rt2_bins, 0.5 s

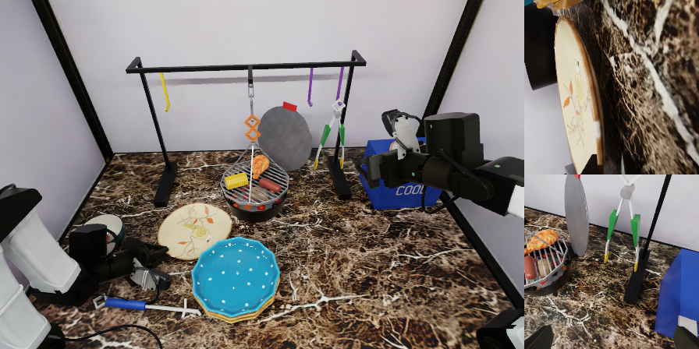R 342 -246 253, 82 33 -46, 37 -93 0, 92. L 282 269 18, 60 -64 -48, -37 30 -88, 18. Camera -173 13 659, 76 -1 -65, -2 -100 -2

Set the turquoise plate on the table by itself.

0 128 128 128 128 128 128 0 124 135 146 125 116 126 205
